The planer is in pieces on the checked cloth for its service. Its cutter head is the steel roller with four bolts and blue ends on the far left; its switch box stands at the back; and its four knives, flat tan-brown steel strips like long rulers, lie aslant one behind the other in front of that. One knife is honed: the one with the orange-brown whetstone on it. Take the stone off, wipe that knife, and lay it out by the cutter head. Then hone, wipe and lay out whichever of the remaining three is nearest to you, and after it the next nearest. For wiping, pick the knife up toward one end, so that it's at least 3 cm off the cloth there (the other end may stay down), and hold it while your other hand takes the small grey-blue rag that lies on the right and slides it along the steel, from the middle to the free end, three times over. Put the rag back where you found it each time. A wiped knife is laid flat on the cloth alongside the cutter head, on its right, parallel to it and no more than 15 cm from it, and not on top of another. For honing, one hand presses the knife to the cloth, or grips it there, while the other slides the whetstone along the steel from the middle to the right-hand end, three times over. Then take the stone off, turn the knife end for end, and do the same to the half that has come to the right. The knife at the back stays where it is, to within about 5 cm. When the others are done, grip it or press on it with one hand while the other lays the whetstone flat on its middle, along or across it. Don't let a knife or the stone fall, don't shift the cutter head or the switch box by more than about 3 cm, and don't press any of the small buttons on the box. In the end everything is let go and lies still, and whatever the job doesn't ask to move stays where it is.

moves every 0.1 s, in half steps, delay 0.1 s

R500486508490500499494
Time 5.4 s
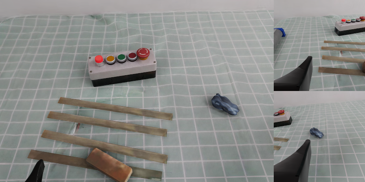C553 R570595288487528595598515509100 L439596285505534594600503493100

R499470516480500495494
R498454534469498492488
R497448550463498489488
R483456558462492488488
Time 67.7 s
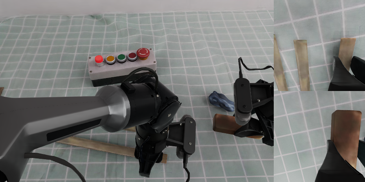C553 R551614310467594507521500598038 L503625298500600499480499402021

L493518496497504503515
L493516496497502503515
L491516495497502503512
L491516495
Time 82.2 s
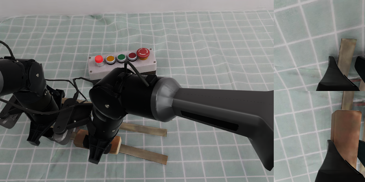C553 R471619304470595507520500598038 L444628315500600498524502597036

L501506496
L501506496500502500464
L501506496500502500464
L501504493499502501479
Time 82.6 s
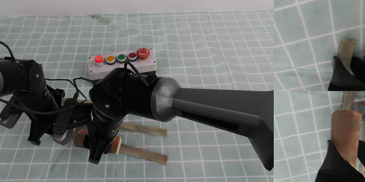C553 R471619304470595506520500598038 L444628316500600499524501597022

L500504492496500502479
L500504492496500502479
L501504493
L501504493
L501504493
L501504496
L500504494
L500504494
L500504494
L500504494
L501504496
L501504496
L500504494
L500504494
L500504494
R497514511500506500500 L500504494
R495528523500516500500 L500504494
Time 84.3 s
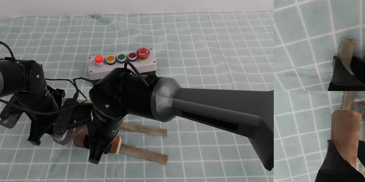C553 R471619304469595507520500598038 L444628316500600500524500597022

R496542521500514500500 L501504496
R499550518500510500500 L501504496
R530538504 L500504494
R561528492 L500504494
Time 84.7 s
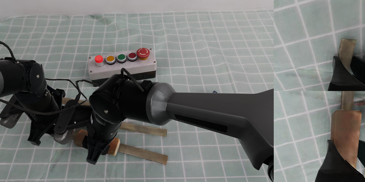C553 R471624306469595509526500597038 L444628316500600500525500597022

R580518483 L501504496
R589514483 L500504494
R590514478 L500504494
R589514477 L500504494
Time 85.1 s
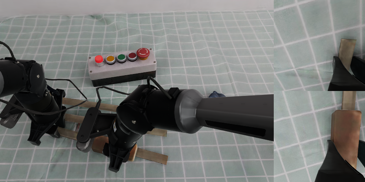C553 R482626303468594510526498597038 L444628316500600500525500597022

R590514475 L500504494
R591516474494502497500 L500504494
R590514475 L500504494
R590514473 L501504496
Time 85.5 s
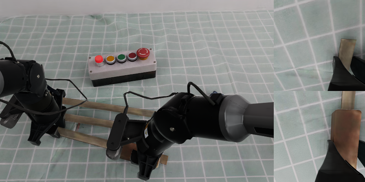C553 R496626299468594510526498597038 L444628316499600500525500597022

R591514471 L501504496
R591512471 L500504494
R563490480496500496500 L498504496
R532464489 L498504496
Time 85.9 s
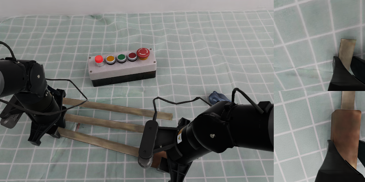C553 R510625295468594510526498597038 L444628316499600500525500597022

R485468505 L498504496
R449480515 L498504496
R430494524 L498504496
R423504523496502496500 L498504496
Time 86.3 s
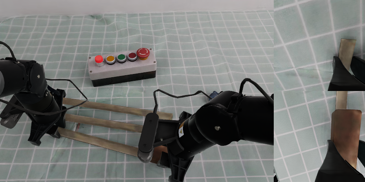C553 R507620296467594510526499596038 L444628316499600500525500597022

R423508520494500494500 L498504496
R423508520494500494500 L498504496
R423506523496500496500 L498504496
R423506523496500496500 L498504496
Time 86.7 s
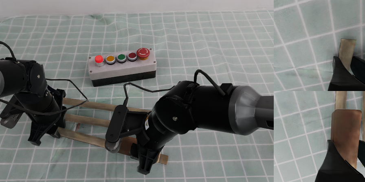C553 R493620300467594510526499596038 L444628316499600500525500597022

R423504523497500494500 L498504496
R424506521497500494500 L498504496
R424510521497502494500 L498504496
R424512521497502494500 L498504496
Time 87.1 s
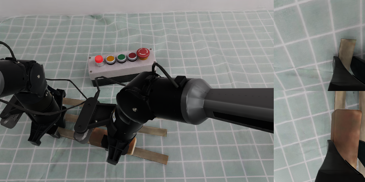C553 R479619305467594510526499597038 L444628316499600500525500597022

R452532512496500496500 L498504496
R480554506496500496500 L498504496
R528548491497500494500 L498504496
R558534483 L498504496
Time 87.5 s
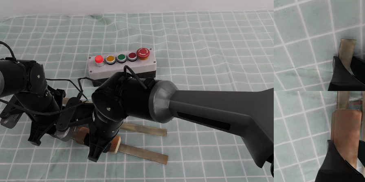C553 R471624307469595509527499596038 L444628316499600500525500597022

R577518480 L498504496
R586514477 L498504496
R590514478 L498504496
R589514477 L498504496
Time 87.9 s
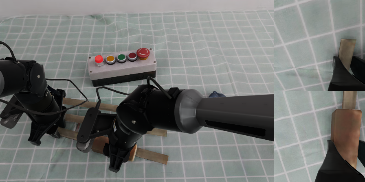C553 R482626302469594510525498597038 L444628316499600500525500597021

R590514475 L498504496
R591514474 L498504496
R590514475 L498504496
R589514474494502497500 L498504496
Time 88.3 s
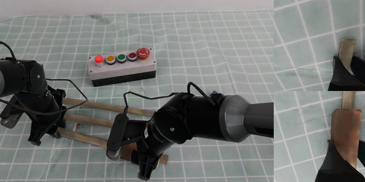C553 R496626299468594510525498597038 L444628316499600500525500597021

R590514473494502497500 L498504496
R590512473 L498502496
R560488480 L500504497
R532462489 L500504497
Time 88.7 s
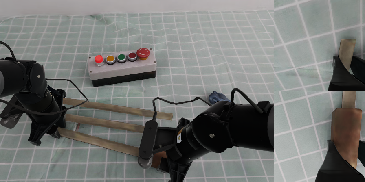C553 R510626295468594510525499597038 L444628316499600500525500597021

R485464505 L498502496
R451480517 L498502496
R428494523
R421504522
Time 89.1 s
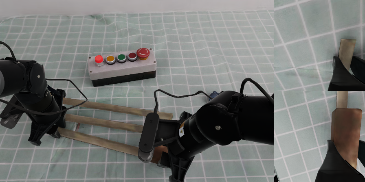C553 R507620296467594510526499596038 L444628316499600500524500597021

R421508522496500496500
R423508523496500496500
R423506523496500496500
R423504523496500493500
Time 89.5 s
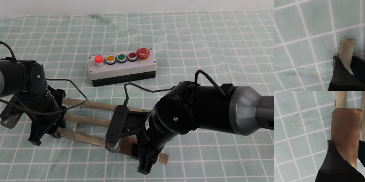C553 R493620301467594510526499596038 L444628316499600500524500597021

R423504523496500493500
R424508521497500494500
R424510521497502494500
R424512521496502496500
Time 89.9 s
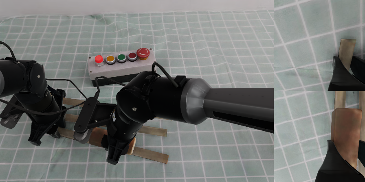C553 R479620305467594510526499596038 L444628316499600500524500597021

R452532512496500496500
R482554505497500494500
R528550491497500494500
R558534483
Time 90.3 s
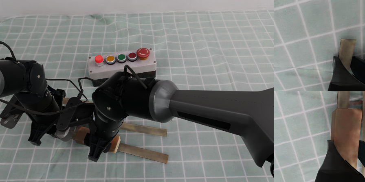C553 R471624307469595509527500596038 L444628316499600500524500597021

R575518480
R586514477
R590514478
R589514477
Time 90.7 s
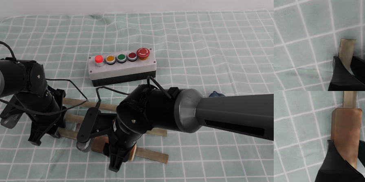C553 R482626303469594510525498597038 L444628316499600500524501597021

R590514475
R589514474
R589512474
R589512474
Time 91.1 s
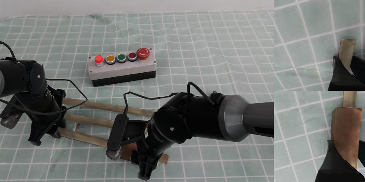C553 R496626299468594510525498597038 L444628316499600500524501597021

R590512473
R590512473
R562488482
R532464489
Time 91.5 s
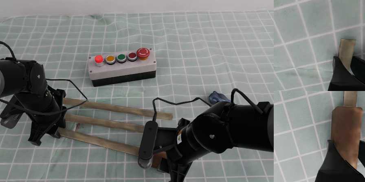C553 R510626295468594510525498597038 L444628316499600500524501597021

R537460499494504497500
R552462506494508497500
R571478515497508497500
R581494514496508496500
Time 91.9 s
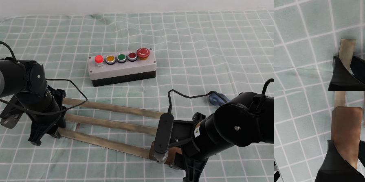C553 R516619295467594511528499596038 L444628316499600500524501597021

R589506511496508496500
R586508508493508499500
R584506508493508499500
R584506508493508499500
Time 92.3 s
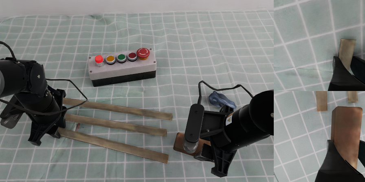C553 R530618299469594513533497594038 L444628316499600500524501597021

R584506508493508499500
R582506507493508502500
R576506504493508502500
R567508503493508502500
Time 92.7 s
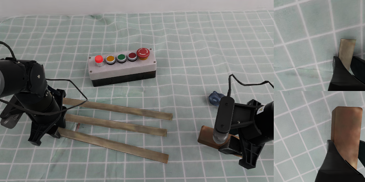C553 R544618303470594516538497592038 L444628316499600500524501597021

R551508499493506502500
R531520494492502503500
R514528491492500503500
R507534490492500503500
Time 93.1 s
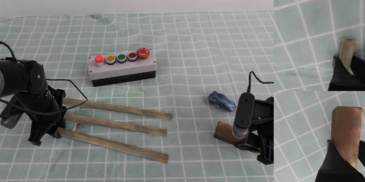C553 R553619304471594517541496591038 L444628316499600500524501597021

R503530491492502503500
R501526496493504502500
R501526496494504503500
R501528496494502503500
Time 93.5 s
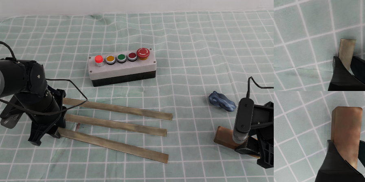C553 R553622303470594515540498592038 L444628316499600500524501597021

R500528494493502502500
R500528494493502502500
R500522494493502502500
R500518494494502503500
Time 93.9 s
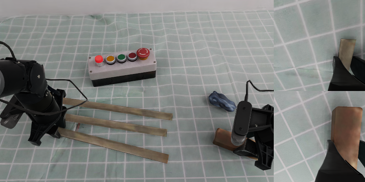C553 R553625303470594515540498592038 L444628316499600500524501597021

R500514494494502503500
R500512494493502502500
R501510493493502502500
R501510493493504502500
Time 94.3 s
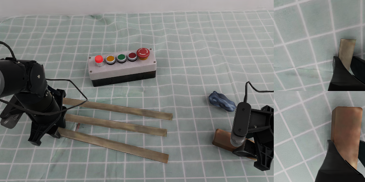C553 R553626304470594515540498592038 L444628316499600500524501597021

R500508494493502502500
R500506494
R498502496
hold
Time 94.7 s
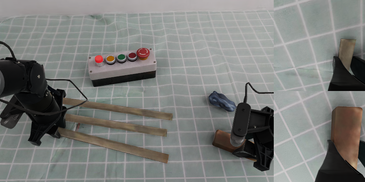C553 R553627303470594514541499591038 L444628316499600500524501597021

hold
R499502499500500500524
R499502499500500500524
R499500499500500500514
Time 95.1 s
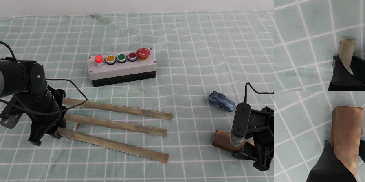C553 R553627303470594514541500591054 L444628316499600500524501597021

hold
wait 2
R501480499
R501460499
R502440507
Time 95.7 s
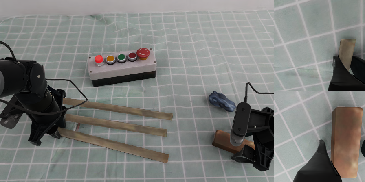C553 R553626303469594514542500591061 L444628316499600500524501597021

R502430516501500499500
R502444538501508499500
R505462555501516499500
R506476569501520499500
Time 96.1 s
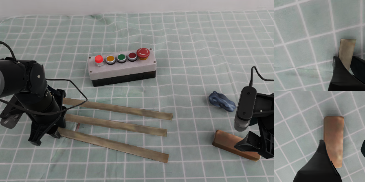C553 R553616307469594515545500590061 L444628316499600500524501597021

R507486571500520497500
R508494549500514497500
R508494544500512497500
R508496541500512497500
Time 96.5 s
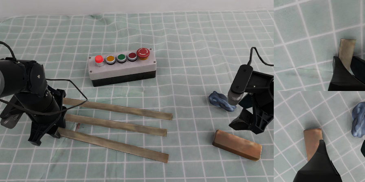C553 R553614317471594518554500584061 L444628316499600500524501597021

R508494544500512497500
R508494535500510497500
R508494530500506497500
R508496524500506497500
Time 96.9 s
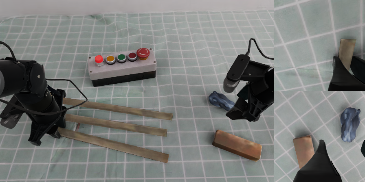C553 R553614324472594520559500581061 L444628316499600500524501597021

R508496521
R508496521501504499500
R508496521501504499500
R508496521501506499500
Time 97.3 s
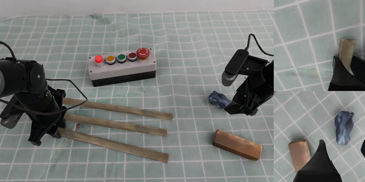C553 R553614327473594520561501579061 L444628316499600500524501597021

R506496517
R506496511
R507496507
R507496504
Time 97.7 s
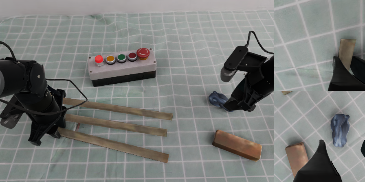C553 R553614329473594521563501577061 L444628316499600500524501597021

R506496503
R504498504
R503498503
hold
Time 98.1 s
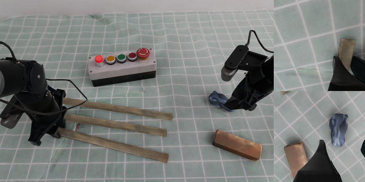C553 R554613329474594521563500578061 L444628316499600500524501597021

hold
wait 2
R490510516500498500500 L500486500
R479518533500496500500 L500472500
R478536532 L503454497502502510490
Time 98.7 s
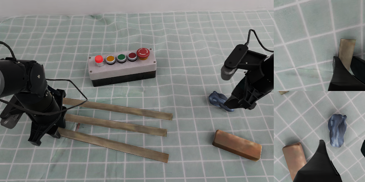C553 R554614331474594521563500578061 L444628315499600499524502597021

R479550522 L506436503509506520490
R482554516 L505426515516506524490
R482554513 L503420528520508525490
R485536507 L501436531520506517490
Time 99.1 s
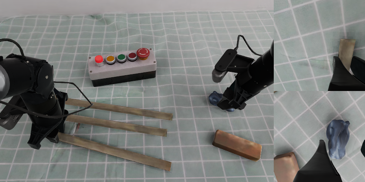C553 R552622334475595519563501578061 L445624311490599494525508597021

R487520502 L501450531519504510490
R492506500 L499462530517504502490
R490504499 L499466530516504501490
R490504499501498501494 L499466530516504501490
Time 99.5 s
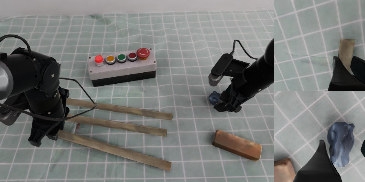C553 R552625335475595519562501578061 L446621311484599496525508596021

R491504497501498501494 L499466530516504501490
R493502499501498501488 L499470527514502500490
R496502499500500500488 L503480517508500497490
R497500500500500500488 L504488510
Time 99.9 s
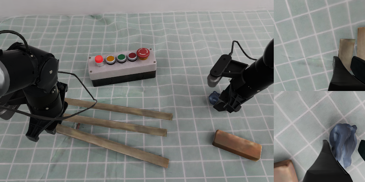C553 R551625335474595520562500579048 L445618314483599501527504596021

R500500500500500500488 L502496504
R501500501500500500488
R501500501500500500488
R501500501500500500488
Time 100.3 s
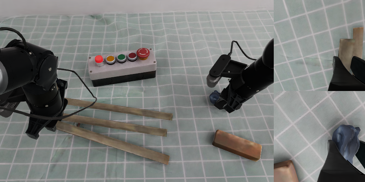C553 R550625335474595520562500579035 L445617315483599503527502596021

R501500501500500500488
R500500500500500500488
R500500500500500500488
R501500501500500500494
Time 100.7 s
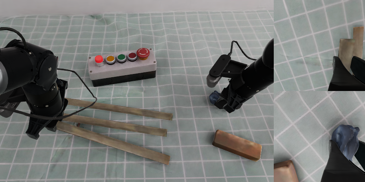C553 R550625335474595520562500579031 L445617315484599502527502596021

R501500501500500500494
R500476500500500500494
R500452500500500500504
R489432495
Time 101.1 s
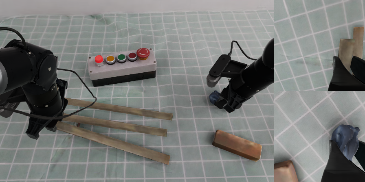C553 R550624335474594520562500579031 L445617315484599502527502596021

R477420489500496500500
R453438477501492501500
R436460469501488501500
R427476463501486501500
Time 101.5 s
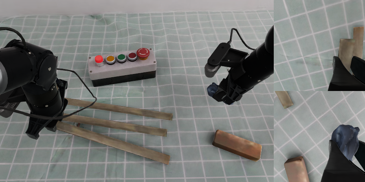C553 R545615333472594520560501580031 L445617315484599502527502596021

R426484462501486501500
R424486461501486501500
R424488463504488501500
R424486466504488501500
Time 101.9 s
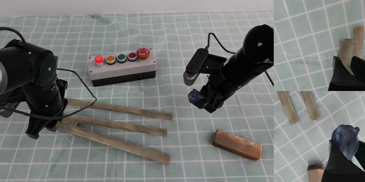C553 R532613327469594516553503585031 L445617315484599502527502596021

R426486468506488503500
R426486468506488503500
R424486472506488503500
R423486473506488503500
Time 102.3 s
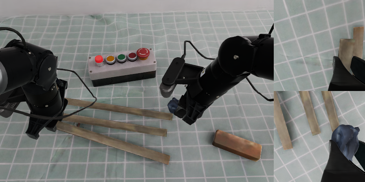C553 R519613320467593514547503588031 L445617315484599502527502596021

R422486475506488503500
R420486473506488503500
R420488473506488503500
R419488475506488503500
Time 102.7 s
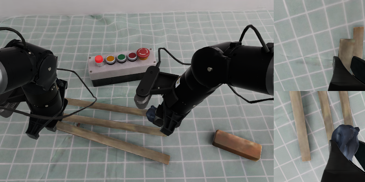C553 R506612314465593513540503592031 L445617315484599502527502596021

R419488475507488504500
R419486475507488504500
R420486473507488504500
R419488475506488503500
